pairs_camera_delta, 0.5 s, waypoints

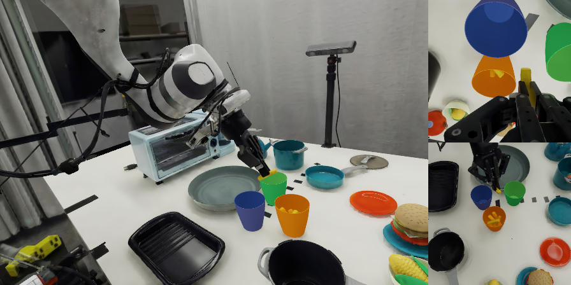R 126 71 575, 55 83 9, 32 -31 89, 9. Camera 414, -16 -93 -32

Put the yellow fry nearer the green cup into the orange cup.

position x=+31 y=+16 z=-43 rotation rx=+1.0 ry=+10.1 rz=-5.7 grip=-9
